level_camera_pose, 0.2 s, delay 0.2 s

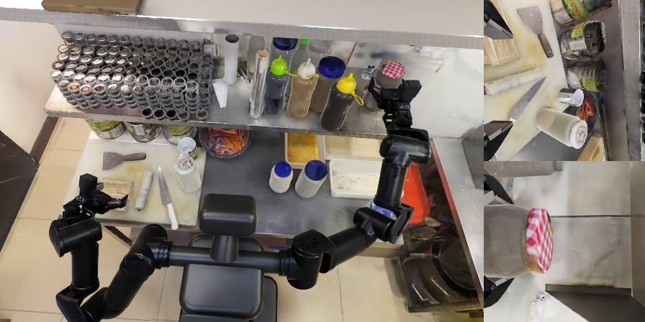R 529 780 779, 1 1 100, 100 -1 -1, 87. L -453 1050 452, 35 60 72, 90 -2 -43, 107. Camera 1275, 2 87 49, 100 -2 0
R632695445501501600600499499087 L387762363535560572590498457107

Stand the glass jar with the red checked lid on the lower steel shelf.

R635697471520500598598500480070
